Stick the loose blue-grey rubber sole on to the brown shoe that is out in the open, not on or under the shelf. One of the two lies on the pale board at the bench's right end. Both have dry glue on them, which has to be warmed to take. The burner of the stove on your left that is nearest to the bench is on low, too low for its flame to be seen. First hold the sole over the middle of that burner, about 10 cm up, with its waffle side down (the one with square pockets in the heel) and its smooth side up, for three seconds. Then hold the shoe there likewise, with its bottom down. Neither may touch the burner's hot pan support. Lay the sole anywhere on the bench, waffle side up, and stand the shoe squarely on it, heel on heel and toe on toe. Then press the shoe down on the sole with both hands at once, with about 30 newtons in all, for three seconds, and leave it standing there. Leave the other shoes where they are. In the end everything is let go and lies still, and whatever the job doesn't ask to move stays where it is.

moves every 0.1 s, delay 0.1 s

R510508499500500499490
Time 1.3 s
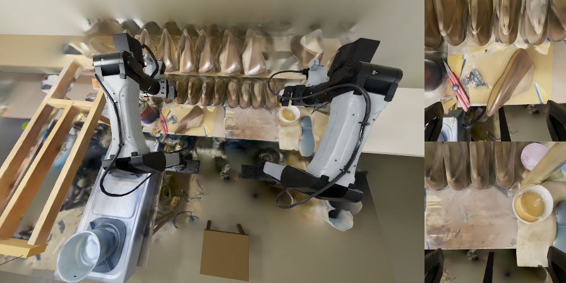C572 R578606326505587548599501489098 L442607340505589544600499490098

R519517498499500499490
R528522496500500498495
R529521495501498498500
R526519494502496497500
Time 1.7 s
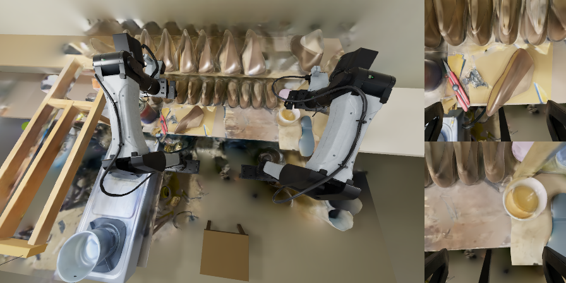C572 R588615325508589544599500483088 L442607340505589544600499490098

R525517493504494497500
R526517492504494497500
R525516493504494497500
R525516494505494497500
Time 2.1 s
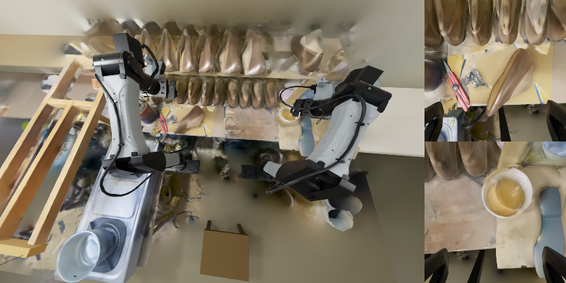C572 R597622322509589544598499482088 L442607340505589544600499490098

R526518494505494498500
R525518494505494498500
R526520495505493499500
R527523496504493500500
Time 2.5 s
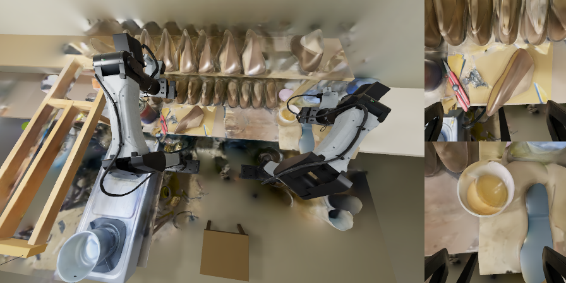C572 R609630318512587547598496482088 L442607340505589544600499490098

R526523496504494500500
R526523498505494500500
R527523498506495500500
R526524499506495500500
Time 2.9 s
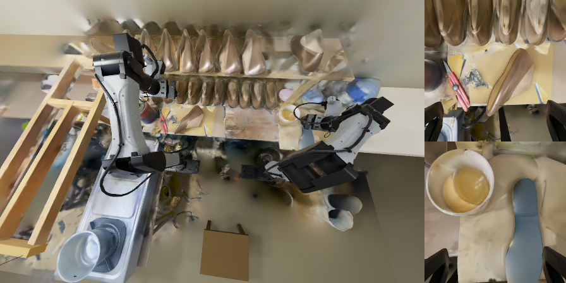C572 R620639315511586549598497483088 L442607340505589544600499490098

R525526500506496501500
R525525502506496501500
R523523503506497502500
R514516504505497502500
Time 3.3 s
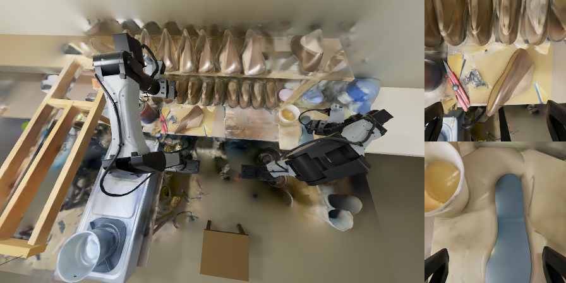C572 R630649314511585552598498482088 L442607340505589544600499490098

R511513506505497501500
R510511507505498501500
R510512507505499502500
R508512505504499502500
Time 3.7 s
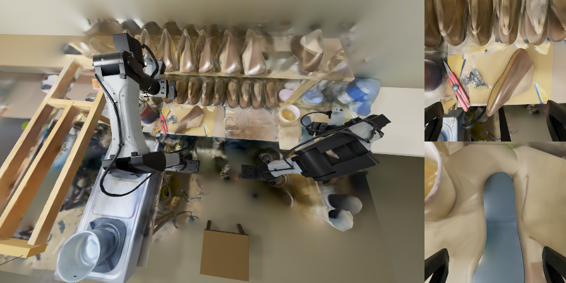C572 R634653315510584554598500482088 L442607340505589544600499490098

R507509506504499502500
R506507505504499501500
R505506505504499501500
R505505505504499501500
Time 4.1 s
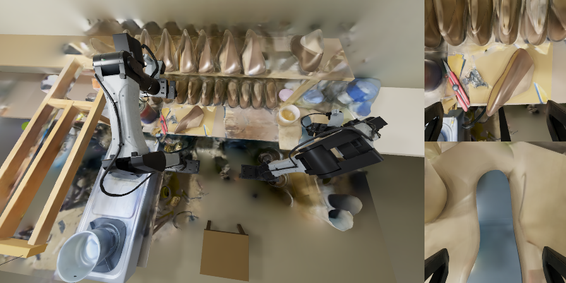C572 R636656316510583555598501482088 L442607340505589544600499490098

R505506504503499502500
R504506504503499502500
R504502504503499501500
R503498505504499500500
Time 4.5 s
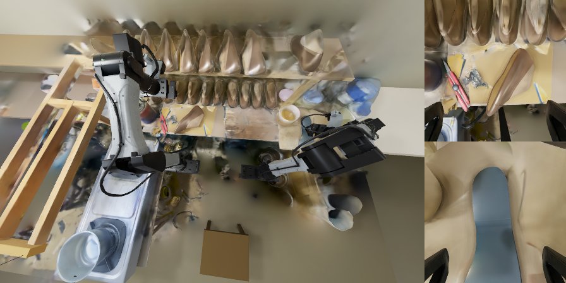C572 R637659316508583555598503481088 L442607340505589544600499490098

R503497505504499499500
R503497504504499499500
R501497504503499500500
R500498503503499501500
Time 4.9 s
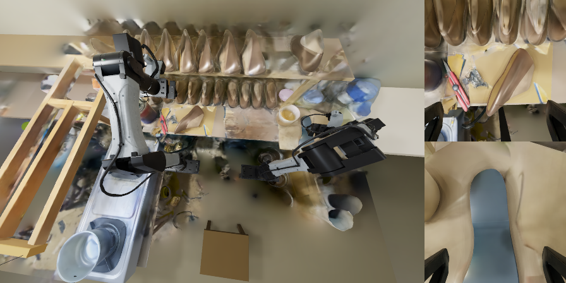C572 R637659316509582556598502481088 L442607340505589544600499490098

R501498503
R501499502
R501499502
R502498501
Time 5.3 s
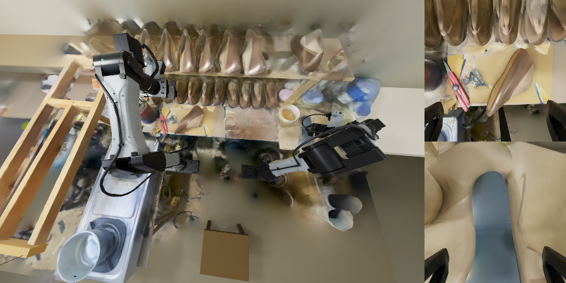C572 R637659317508581558598504482088 L442607340505589544600499490098

R501499501
R502499500
R502499500
hold
R501498500
R501498500
R502509503
R502518506500499499500
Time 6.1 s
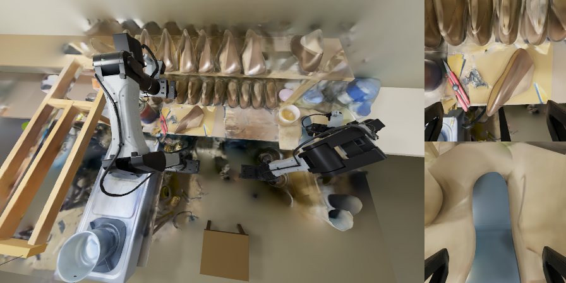C572 R638659317509581558598502482088 L442607340505589544600499490098

R498520504
R491525502498499503500
R491524503498499502500
R490524504498499503500
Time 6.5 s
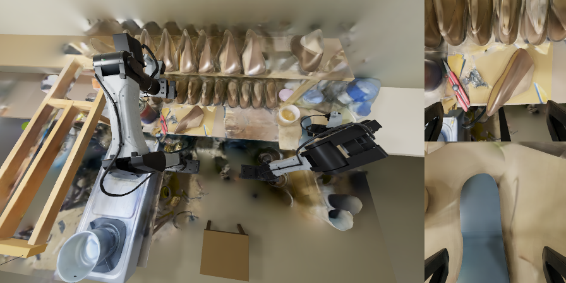C572 R641663319511580559598499482088 L442607340505589544600499490098

R489523503497499504500
R489520502497499503500
R490518502498500503500
R490517501498500503500
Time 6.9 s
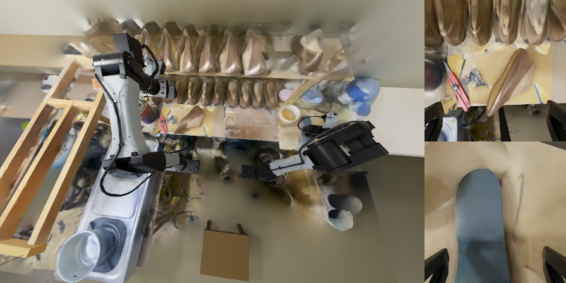C572 R640667320510580560599500484088 L442607340505589544600499490098

R490518501498500503500
R490518501497500503500
R490515501497500503500
R490512500497500503500
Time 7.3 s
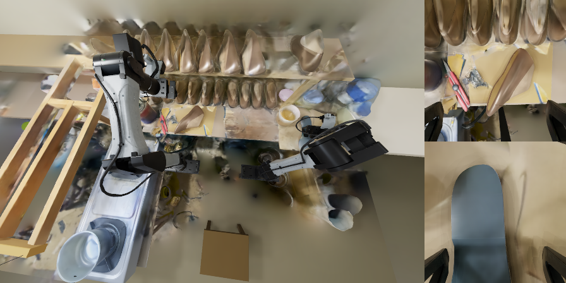C572 R640670321510580560599500484088 L442607340505589544600499490098

R491510499498500503500
R491510499497500503500
R491510499497501503500
R491509499498501503500
R493507499498501502500
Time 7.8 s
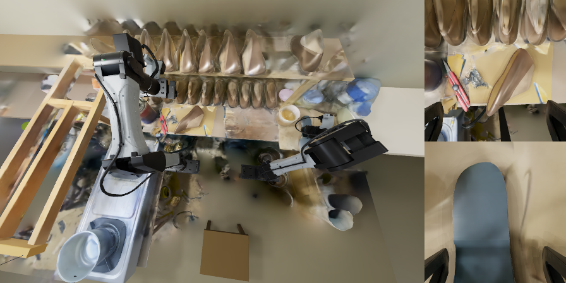C572 R639671321508580559599501485088 L442607340505589544600499490098

R496504499
R498503499
R498503498
R498502498
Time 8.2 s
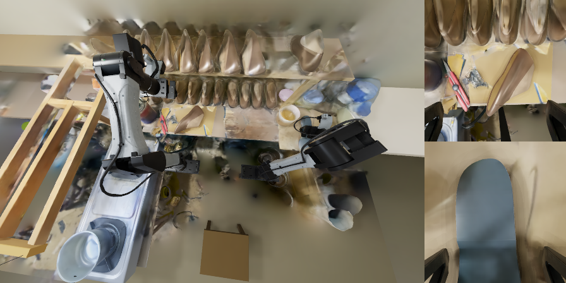C572 R639672321508580559599501484088 L442607340505589544600499490098

R498502498
R498502498
R498502498
R498502498
R498502498
R498502498
R498502499
R498501499499500501494
R498501499500500501494
R499501500500500501488
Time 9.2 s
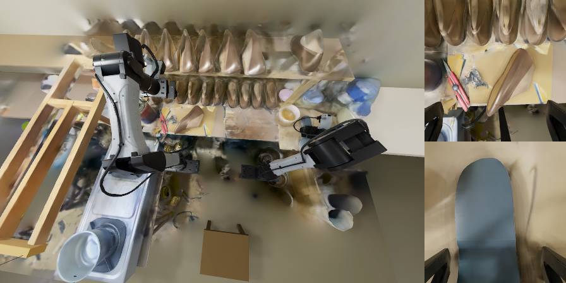C572 R639672321509581558599500484083 L442607340505589544600499490098

R499501500500500501488
R499501500500500501488
R500500500500499501488
R500501500500499500488
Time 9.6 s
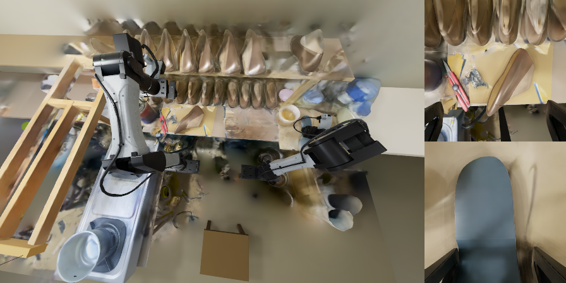C572 R638672321509581558599501484064 L442607340505589544600499490098

R500500501500499500488
R501500501500499500488
R501500501500499500488
R502500501501499499488
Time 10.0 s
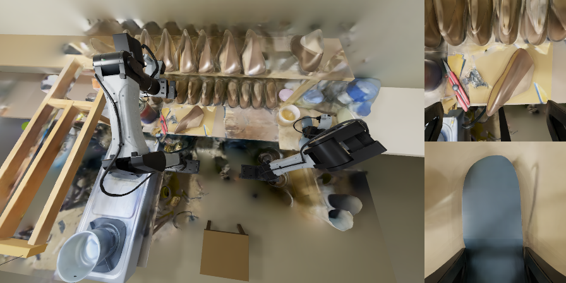C572 R638672320509581558599501484053 L442607340505589544600499490098

R502500501501499499494
R501500501500499500494
R501500501500500500494
R502500501501500500504
